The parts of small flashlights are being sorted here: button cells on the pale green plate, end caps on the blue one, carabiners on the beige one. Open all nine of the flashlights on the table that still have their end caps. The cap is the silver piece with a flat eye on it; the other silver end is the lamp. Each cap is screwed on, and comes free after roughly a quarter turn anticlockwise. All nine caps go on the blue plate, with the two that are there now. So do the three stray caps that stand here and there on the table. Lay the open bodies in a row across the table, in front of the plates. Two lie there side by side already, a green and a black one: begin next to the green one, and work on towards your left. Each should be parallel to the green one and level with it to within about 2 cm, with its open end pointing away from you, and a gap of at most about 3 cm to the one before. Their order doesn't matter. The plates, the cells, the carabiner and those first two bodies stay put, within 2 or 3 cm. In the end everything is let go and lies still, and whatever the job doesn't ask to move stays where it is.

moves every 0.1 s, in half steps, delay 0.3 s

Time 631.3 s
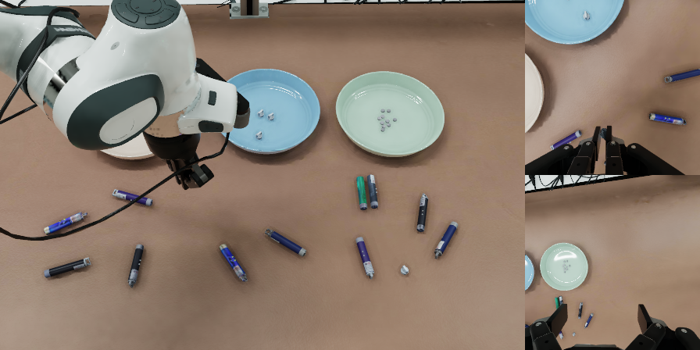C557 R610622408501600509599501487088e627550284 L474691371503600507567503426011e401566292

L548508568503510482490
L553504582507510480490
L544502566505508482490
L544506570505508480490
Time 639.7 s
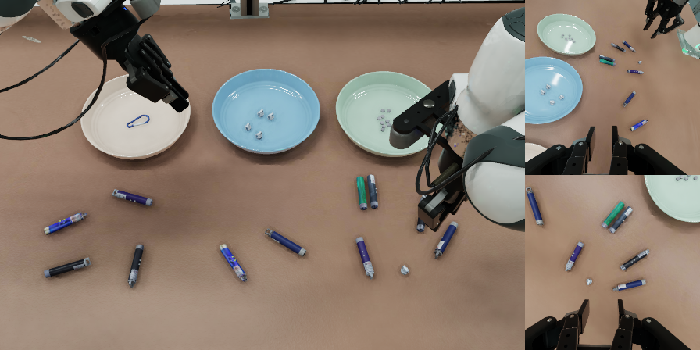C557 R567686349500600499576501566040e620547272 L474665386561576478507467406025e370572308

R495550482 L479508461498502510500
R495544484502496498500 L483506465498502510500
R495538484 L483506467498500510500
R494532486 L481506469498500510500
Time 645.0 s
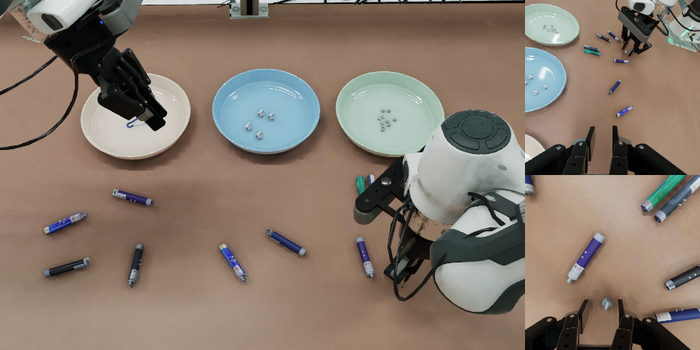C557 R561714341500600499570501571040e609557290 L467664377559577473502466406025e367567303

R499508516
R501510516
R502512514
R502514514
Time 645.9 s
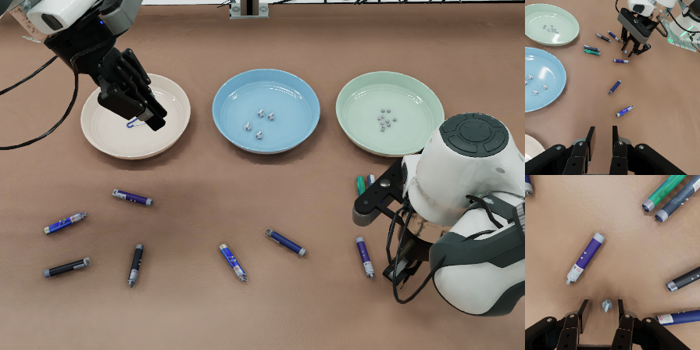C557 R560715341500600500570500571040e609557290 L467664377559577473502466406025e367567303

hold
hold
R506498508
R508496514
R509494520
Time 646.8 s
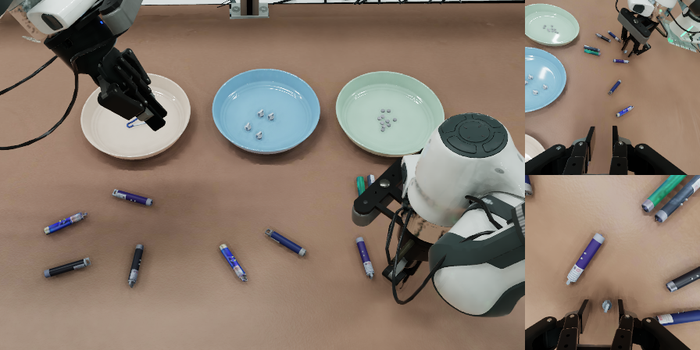C557 R561715342500600500571500571040e608557290 L467664377559577473502466406025e367567303

R500496508
R502496508
R502496508
R502496508
R502496508
R502496508
R502496506
R502498504
R504498502
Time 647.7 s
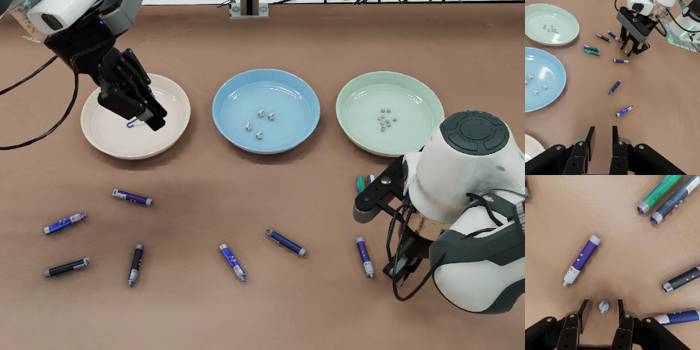C557 R561715343500600500571500571040e608557290 L467664377559577473502466406025e367567303

hold
hold
hold
hold
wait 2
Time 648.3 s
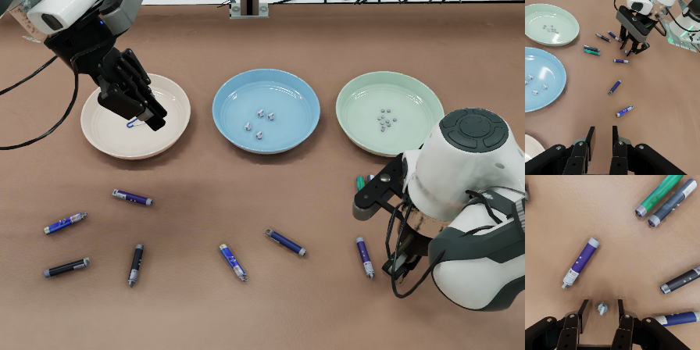C557 R560714343500600500571500571040e609557290 L467664377559577473502466406025e367567303

hold
hold
R496500498
R496500498
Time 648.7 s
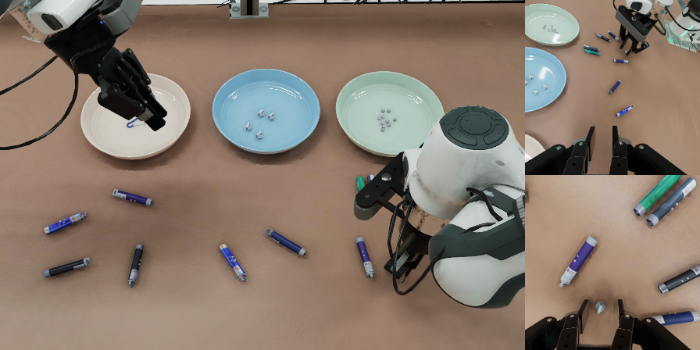C557 R561714344501600500570500572040e609557290 L467664377559577473502466406025e367567303

R496500498
R496500496
R496500496
R496500496
R496500496
R496500496
R496500496
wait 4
R502500500500500500460
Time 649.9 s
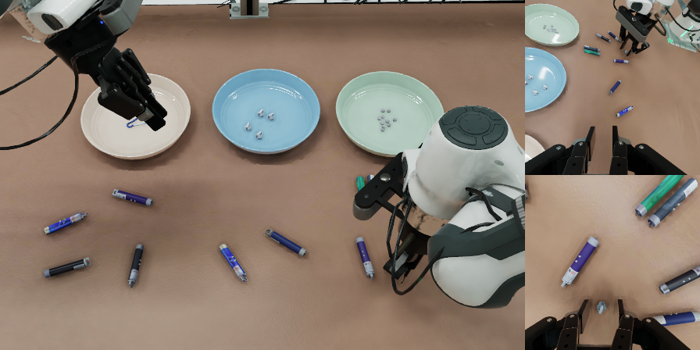C557 R561714343500600500570500571040e609557290 L467664377559576473502466406025e367567303

R502500500500500500460
R502500500500500500462
R502500500500500500477
R502500500500500500489
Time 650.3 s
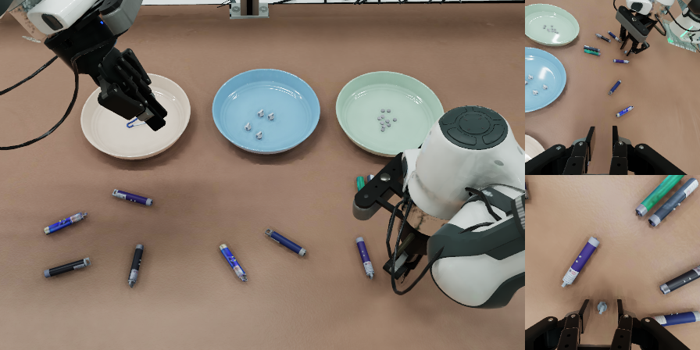C557 R561714343500600500570500571030e609557290 L467664377559576473502466406025e367567303

R502500500500500500489
R500500500500500500489
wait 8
R500464500
R500428502
R485392523502496502490
R470364547506492504490
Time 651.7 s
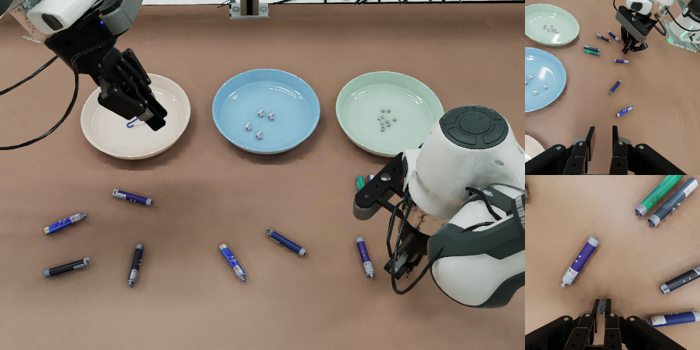C557 R561714343500600499570500571011e609557289 L467664377559576473502466406025e367567303

R460382565508492506490
R453414572508492506490
R449448574506492506490
R460478557504494504490
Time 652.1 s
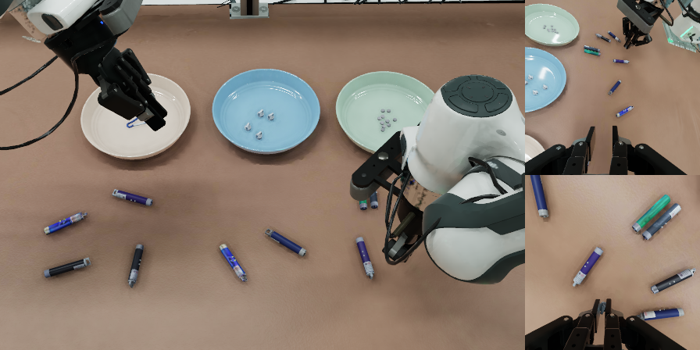C557 R558702347499600499568501573011e612554285 L467664377559576473502466406025e367567303

R456494563504494506490
R450502570504494506490
R441504582504494508490
R450506570504496506490
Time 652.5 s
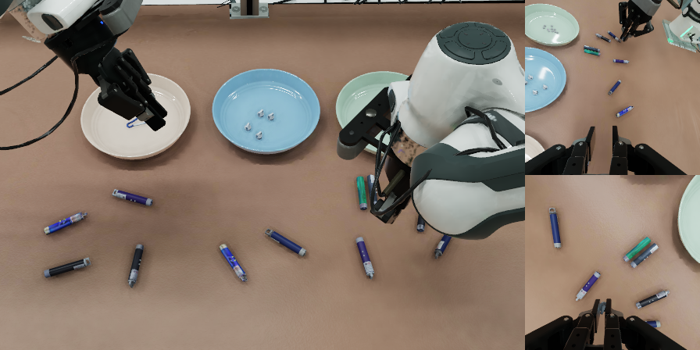C557 R551692356496600503565500576011e613553283 L467664377559576473502466406025e367567303

R447506574504496508490
R445506576506496508490
R439504584508496510490
R448504570506496508490
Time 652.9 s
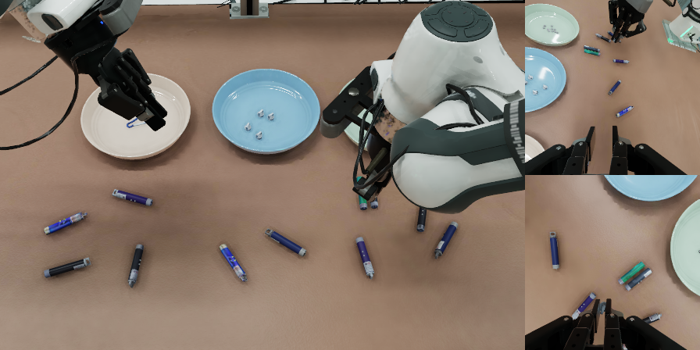C557 R544691366492599506563501578011e611556289 L467664377559576473502466406025e367567303

R445508576508496510490
R441510580508496512490
R435510590510496514490
R445510576510498512490
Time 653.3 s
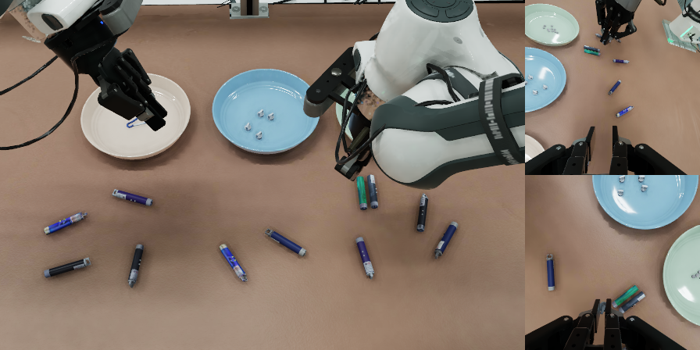C557 R538690374488599508561501579011e608560294 L467664377559576473502466406025e367567303

R441514578510498514490
R437514582511498516490
R431514590513496518490
R443514576512498514490
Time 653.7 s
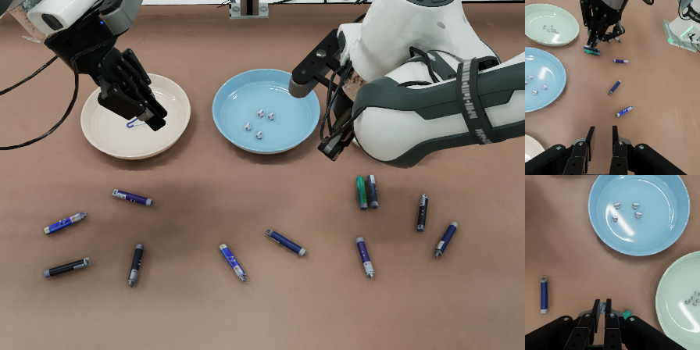C557 R531690384483598511559501580011e606565299 L467664377559576473502466406025e367567303

R443520578511498516490
R439524580513498516490
R433528588515498521490
R443524572511498516490
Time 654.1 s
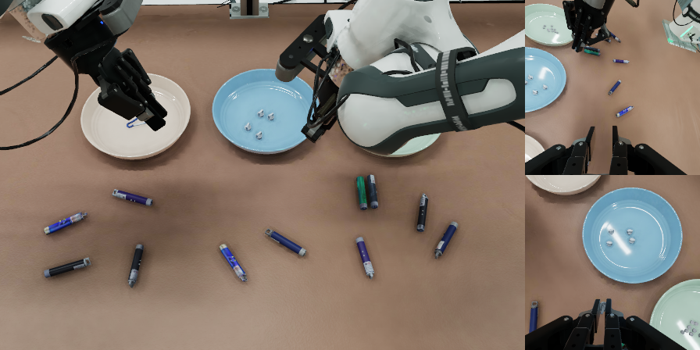C557 R523691395476596516558501581011e604571305 L467664377559576473502466406025e367567303

R448542564511498516490
R454552556511498516490
R458558551513500516490
R467548539510500512490
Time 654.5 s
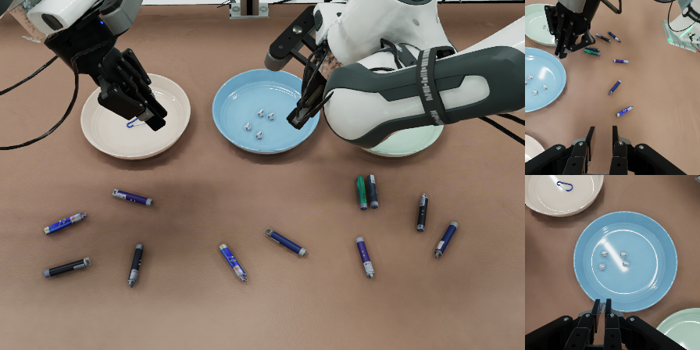C557 R517694403470593520557501582011e603578310 L467664377559576473502466406025e367567303

R473544529508500508490
R477536521506500506490
R481532517504498506490
R484528513504498504490
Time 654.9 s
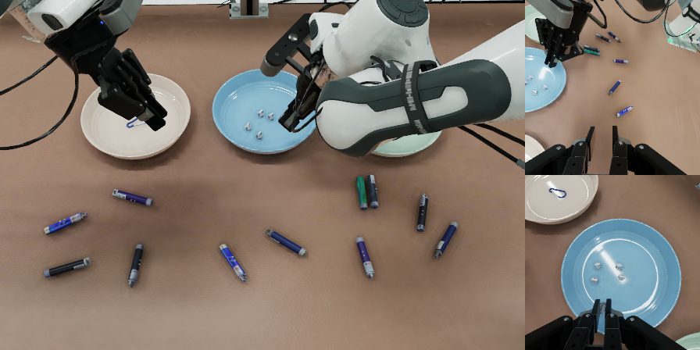C557 R514701408465590524557501582011e601585315 L467664377559576473502466406025e367567303

R484524511
R486522512504500504490
R486522512506500504490
R486522512506500504490
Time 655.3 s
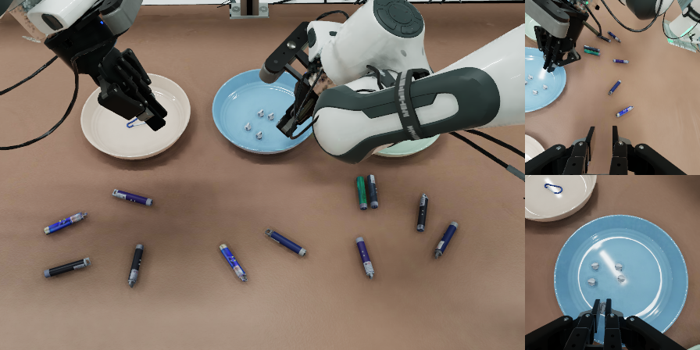C557 R513706409464590524557501582011e601589317 L467664377559576473502466406025e367567303

R486524510
R486520510
R486516510
R486510512
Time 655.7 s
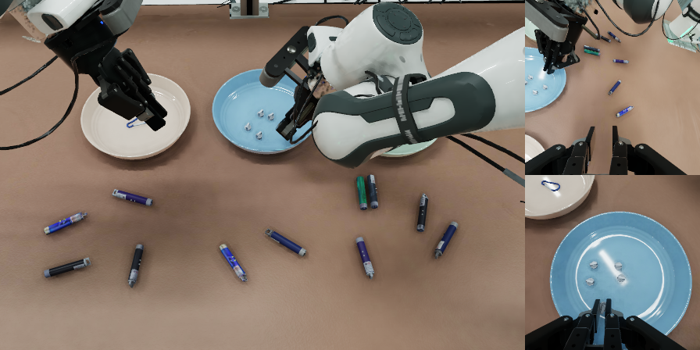C557 R513709409463590524557501582011e600591317 L467664377559576473502466406025e367567303

R486506512
R486504510
R486506510
R486506508
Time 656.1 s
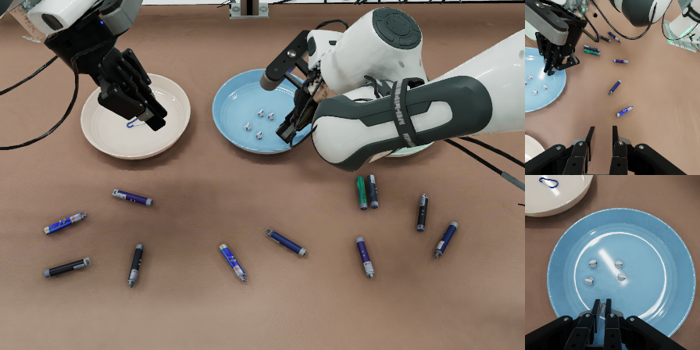C557 R513710409463590524557502582011e600592318 L467664377559576473502466406025e367567303

R486506508
R486506508
R486506508
R486506508
R488508508
R490506506
R494504504
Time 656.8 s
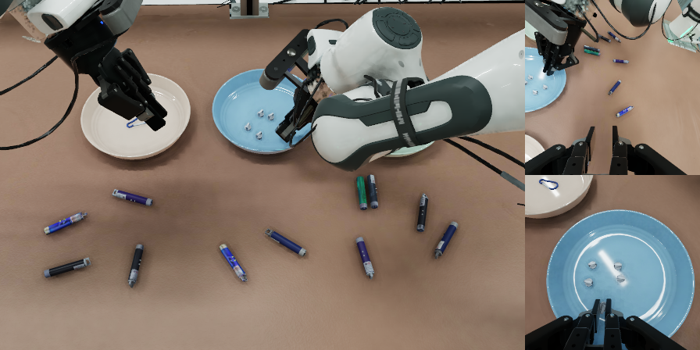C557 R512710410463589525557501582011e600592318 L467664377559576473502466406025e367567303

hold
hold
hold
hold
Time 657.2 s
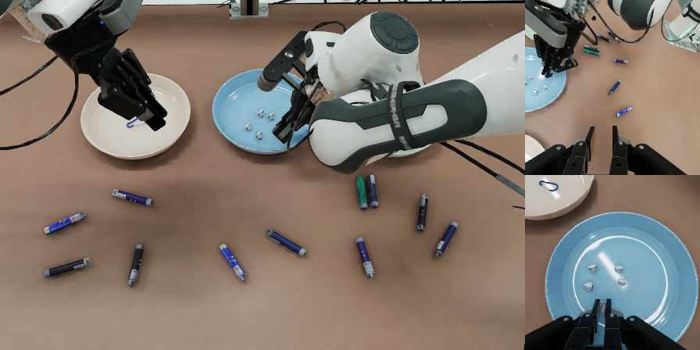C557 R511711410462589525557501582011e599593318 L467664377559576473502466406025e367567303

R500500500500498498514
R502500500500498498514
R502502500500500498514
R502502500500500498506
hold
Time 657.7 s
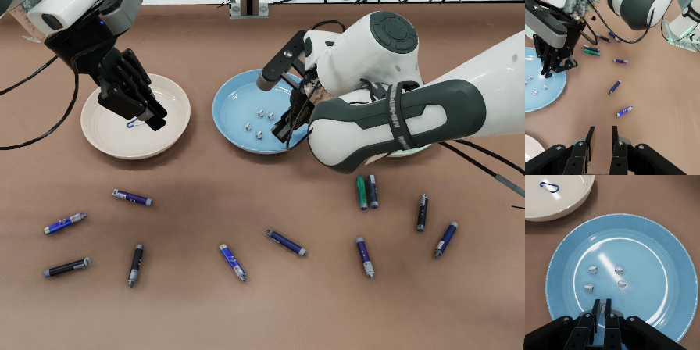C557 R511710410462589526557501582015e599593318 L467664377559576473502466406025e367567303

hold
R504502500
R504502500
R504502500
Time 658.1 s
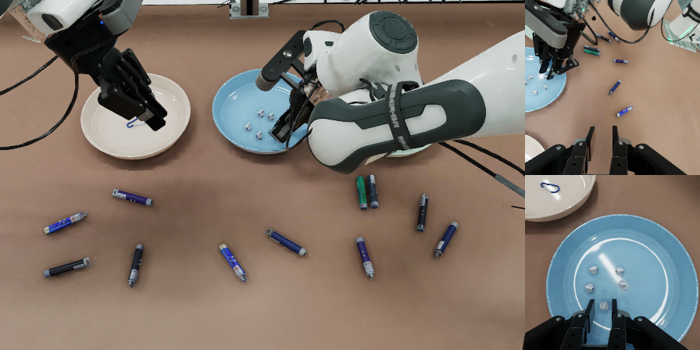C557 R510710410462589526557501582025e599593318 L467664377559576473502466406025e367567303

R504502500
R504502500
R504502500
R504502500
R506470500500498496500
R506438498498498494500
R517418479497488484500
R530406455495478474500
R544418430495466468500
R557436412495460466500
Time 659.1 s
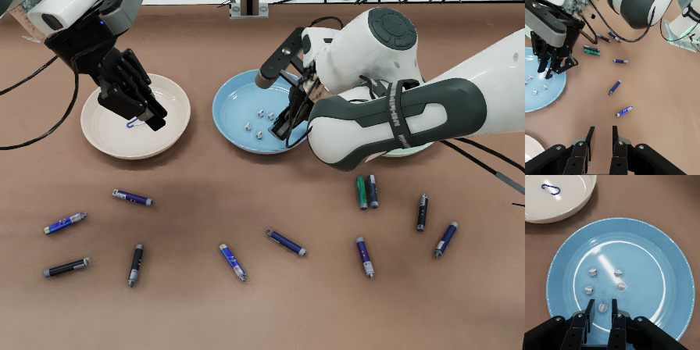C557 R510707411463589525555499584025e599591317 L467664377559576473502466406025e367567303

R565460402497454468500
R570476398497452470500
R566484400499448472500
R563486404499448474500
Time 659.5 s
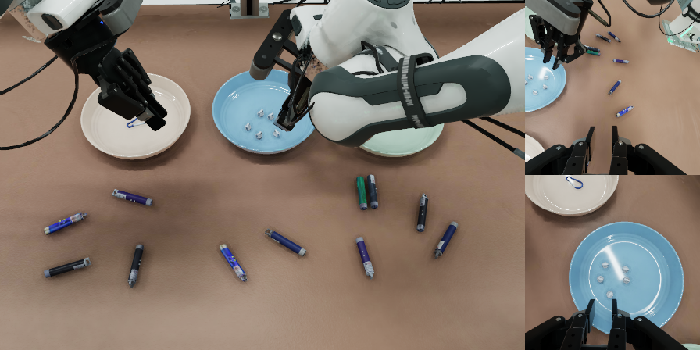C557 R514697404473594519538493592025e601583313 L467664377559576473502466406025e367567303

R561484408499446478500
R559482412497446480500
R559482416497444480500
R557482420499444482500
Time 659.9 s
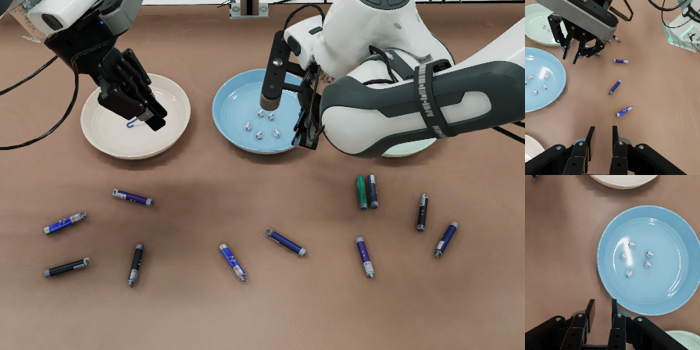C557 R520697393481597514512488599025e603576309 L467664377559576473502466406025e367567303

R555484424499444484500
R553484424499444484500
R553484426499444484500
R553484428498444486500
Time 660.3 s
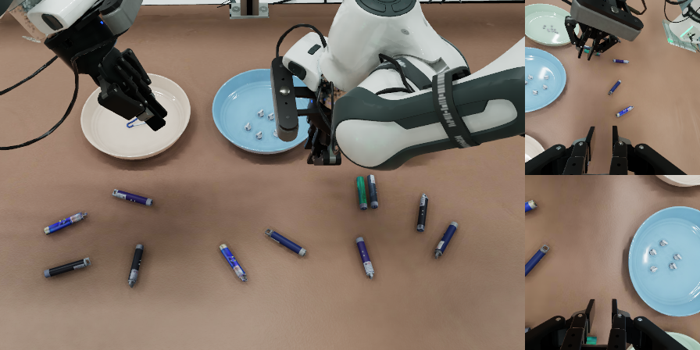C557 R525697386486598510487488598025e606572307 L467664377559576473502466406025e367567303

R550484430498444486500
R552486432498444488500
R552486432498442488500
R550486434498442488500
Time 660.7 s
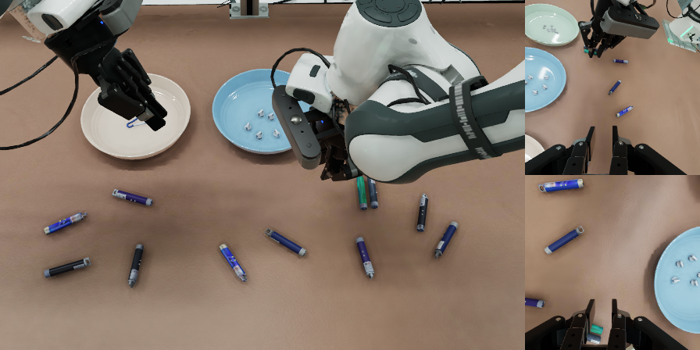C557 R529697378490599507456490589025e609568304 L467664377559576473502466406025e367567303

R550486436498442488500
R548486438498444490500
R548486438500444490500
R550488440500442490500
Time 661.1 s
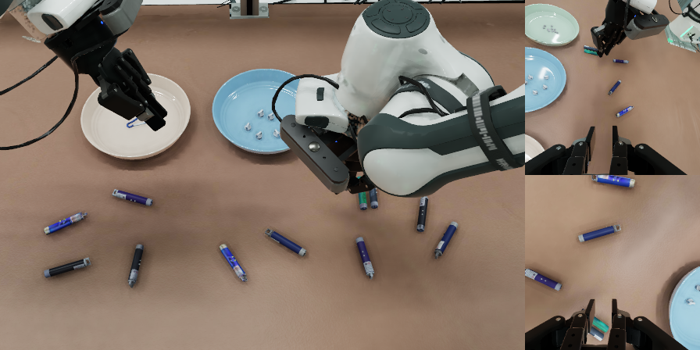C557 R533697371493600504432492573025e612565302 L467664377559576473502466406025e367567303

R550490440500442490500
R548490442500442492500
R546492444500442492500
R546492446500442492500
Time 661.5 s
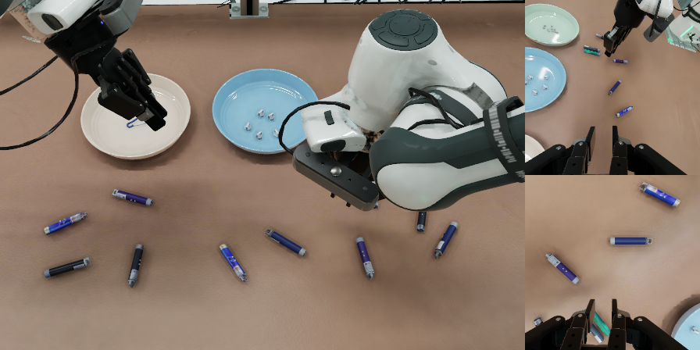C557 R536697365495600502414495551025e614563301 L467664377559576473502466406025e367567303

R544498449500442494500
R542500451500444494500
R537498461500460496500
R531502469502464496500
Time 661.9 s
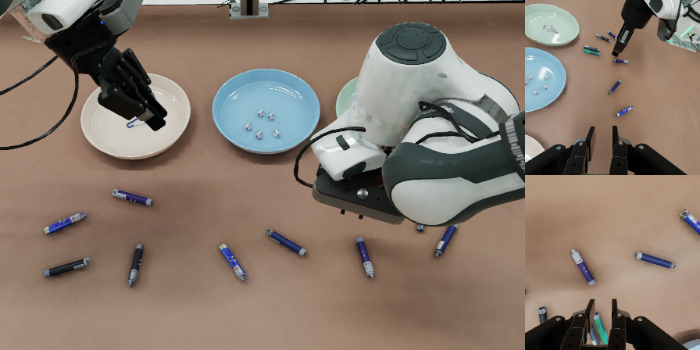C557 R539698360497600501404497527025e616562300 L467664377559576473502466406025e367567303

R525504477502466498500
R523506479502464498500
R519506479500472498500
R517508481500472500500
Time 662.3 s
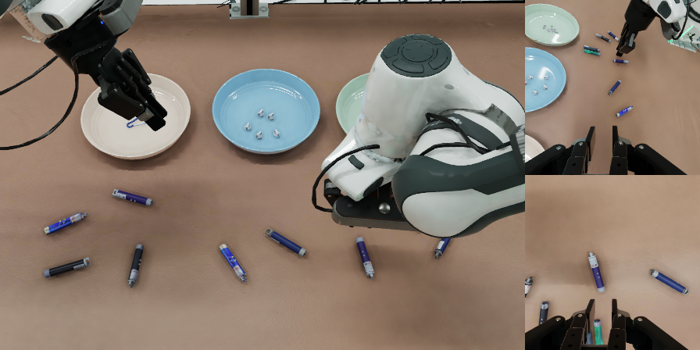C557 R542700357499600500400499504025e617561299 L467664377559576473502466406025e367567303

R513512482500472500500
R511516482498470500500
R509514482498478502500
R505512484498486502500
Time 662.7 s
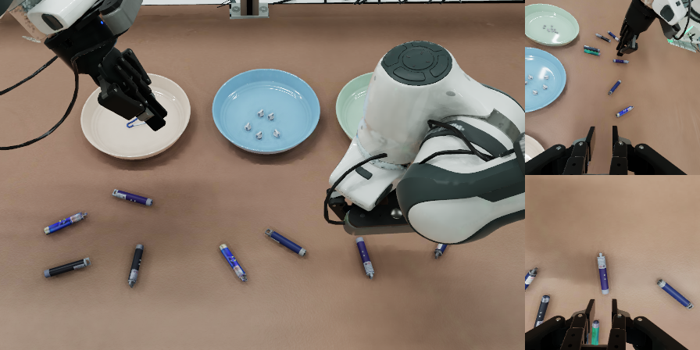C557 R543701356500600501400501492025e618561300 L467664377559576473502466406025e367567303

R505508484498492502500
R504504486498494502500
R504502486
R504502486
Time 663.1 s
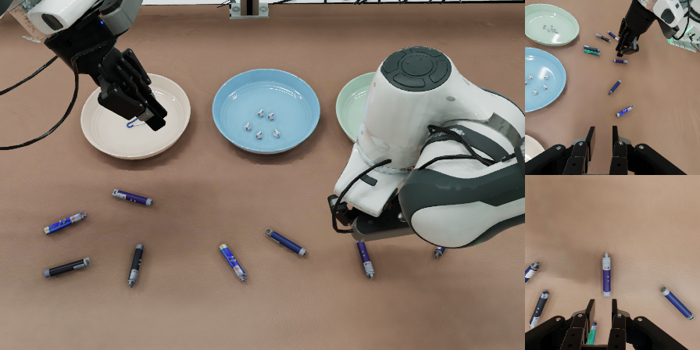C557 R544702356501600501401501483025e618562300 L467664377559576473502466406025e367567303

R504502486
R504502486
R504502488
R506502490
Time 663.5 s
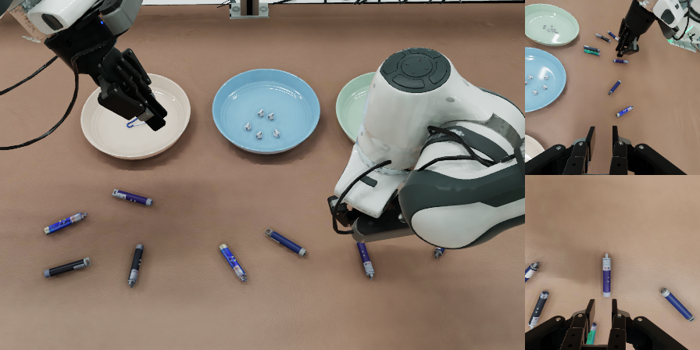C557 R544703356501600501402501482025e618562300 L467664377559576473502466406025e367567303

R504502494
R502500496
hold
R503514484500500500515
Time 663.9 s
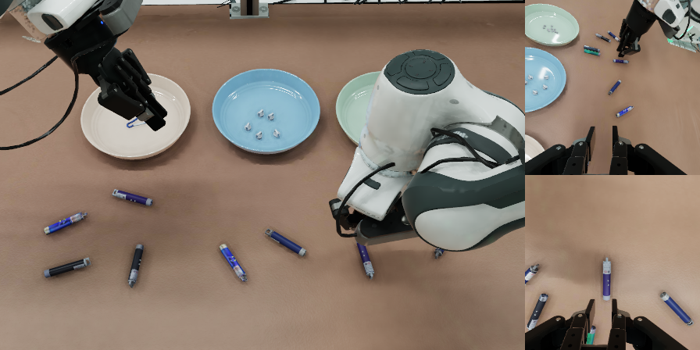C557 R544703354500600500402500481025e619562300 L467664377559576473502466406025e367567303

R503528476500500500515
R503534470500502500513
R503538476
R503536484
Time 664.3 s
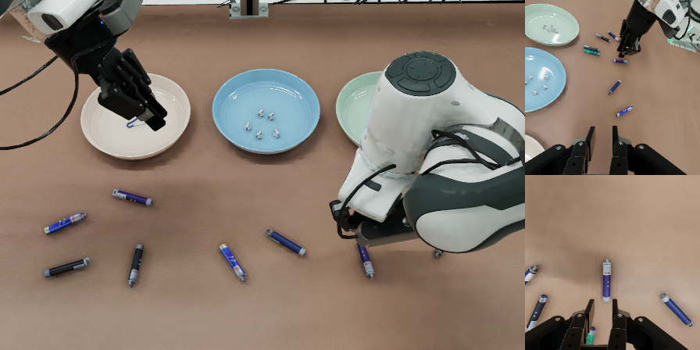C557 R544703354500600500402500480032e619562301 L467664377559576473502466406025e367567303

R500534492502506500500
R500524498502506498500
R500522500502506498500
R500520502502506498500
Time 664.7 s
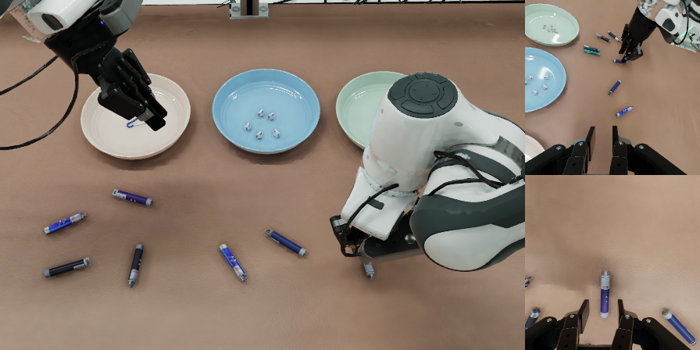C557 R545708350499600499402499478040e619563302 L467664377559576473502466406025e367567303

R498520502502506498500
R498522504502506498500
R498522504502506498500
R498516504502506498500
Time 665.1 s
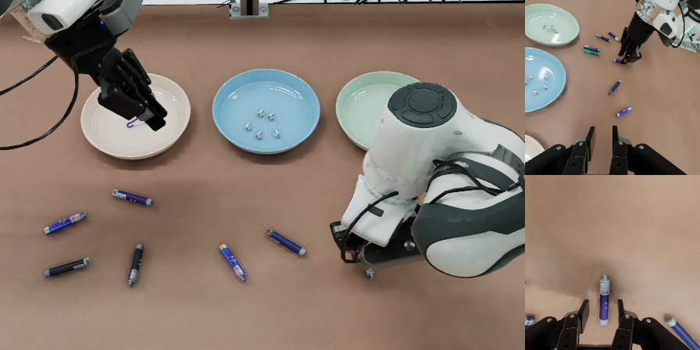C557 R545711349499600499402499478040e618564304 L467664377559576473502466406025e367567303

R498512506502506498500
R496506508502506498500
R498504508502506498500
R496504508502506496500
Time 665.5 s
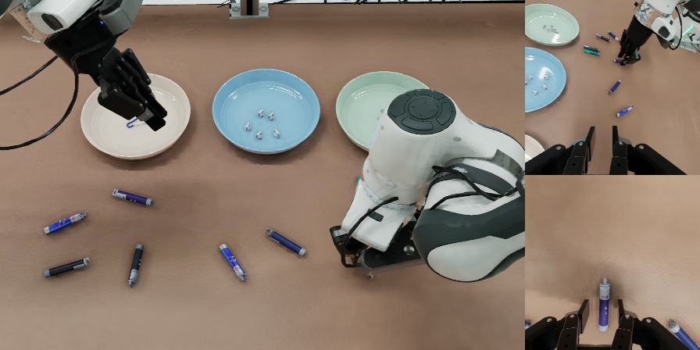C557 R545713349499600499402498478040e618565305 L467664377559576473502466406025e367567303

R496504508502506496500
R498504508502506496500
R498504508502506496500
R498504510502508496500
R498504510502508496500
R498504510502506496500
R498504510502506496500
R498504508502506496500
R498504508502506496500
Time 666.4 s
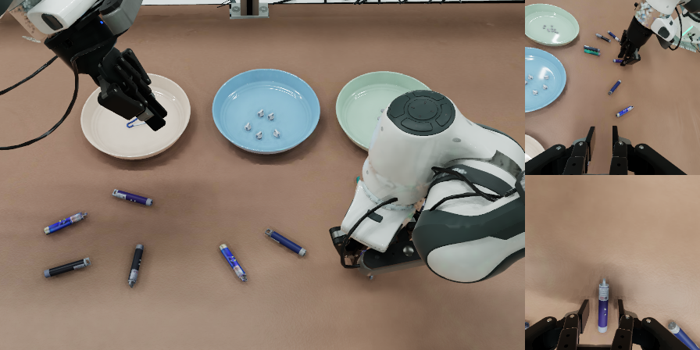C557 R545713349499600499402498478040e618565305 L467664377559576473502466406025e367567303

R498504508502506496500
R500504508502506496500
R500504510502506496500
R498504508502504498500
R498504508
R500504506
R500504506
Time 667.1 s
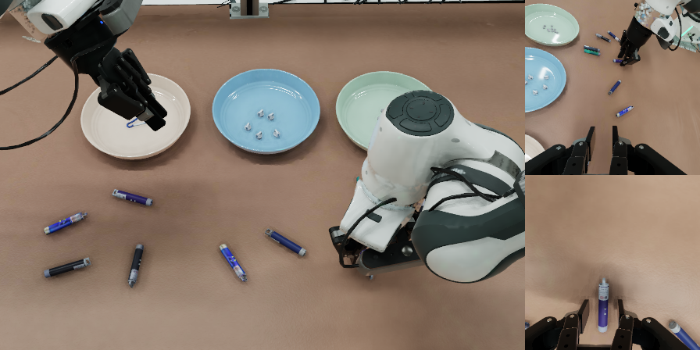C557 R545714349499600499402499479040e617566305 L467664377559576473502466406025e367567303

R498502506
R498502506
R498502506
R498502506
R498502506
R498502506
R498502504
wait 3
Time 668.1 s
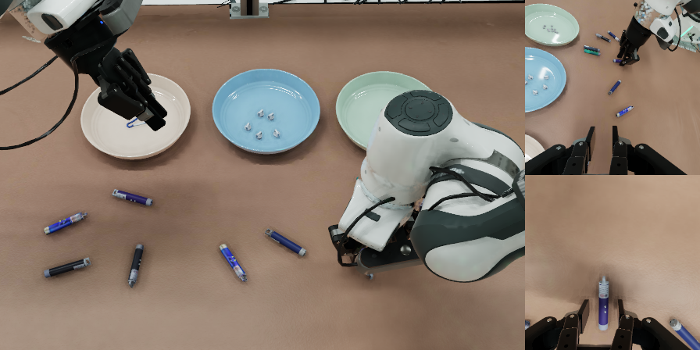C557 R545714350499600500402499480040e617566305 L467664377559576473502466406025e367567303

hold
R502500500500500498460
R502500498500500498460
R502500498500500498462
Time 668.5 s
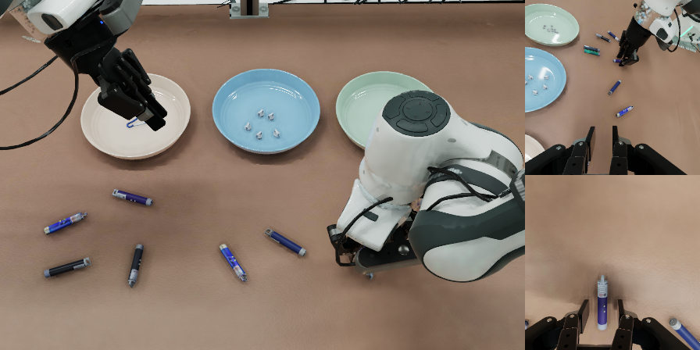C557 R544714350499600500402499481040e616566305 L467664377559576473502466406025e367567303

R502500498500500498477
R502500498500500498487
R502500498500500498487
R502500498500500500487
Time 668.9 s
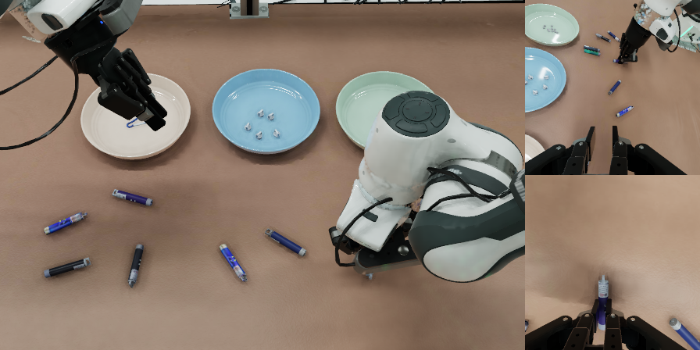C557 R544714350499600500402500481012e616566305 L467664377559576473502466406025e367567303

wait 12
R504470498 L500500498500500500516
R502440498 L500500500500500500517
R502428498 L500500500500500500516
R506420498500514502490
R508424494502526504490
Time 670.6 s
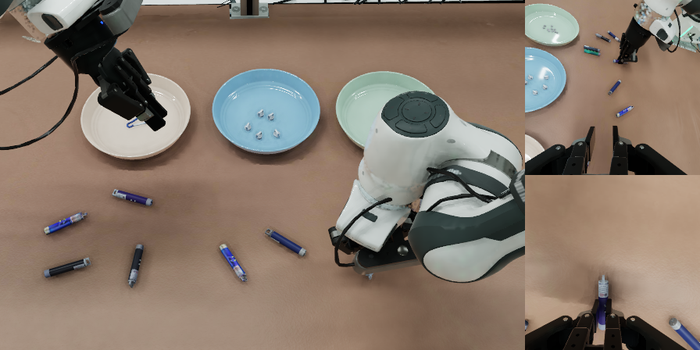C557 R544713350499600501402499481012e617565304 L467664377559576473502466406038e367567303

R510430490502538508490
R508436486502546510490
R500438488502552514490
R498438490501554516490
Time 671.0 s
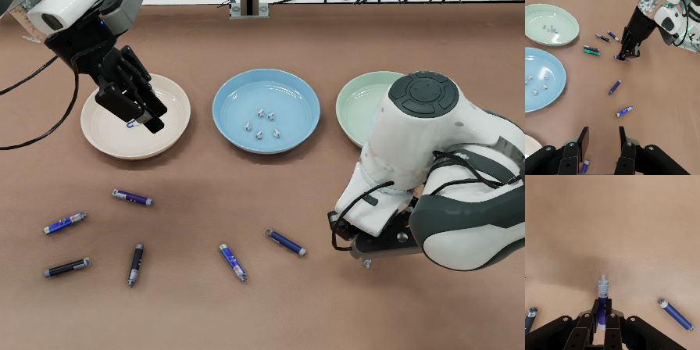C557 R543706352497600502401497488012e618562301 L467664377559576473502466406041e367567303

R492440494501554516490
R488442496501556518490
R482448499499556518490
R476452501499556518490
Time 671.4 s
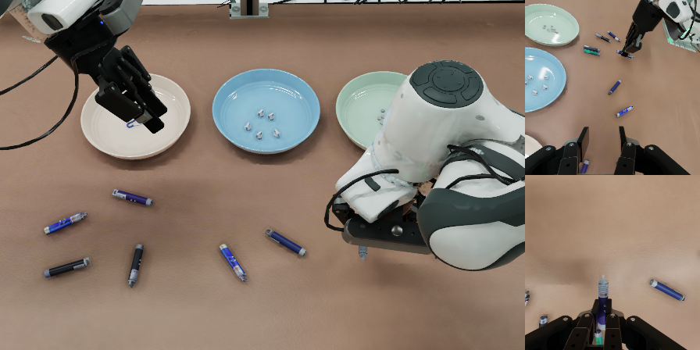C557 R542699352490599504402490516012e619558295 L467664377559576473502466406041e367567303

R472458505497554518490
R468462505497554520490
R464468505495554520490
R462470507495554522490
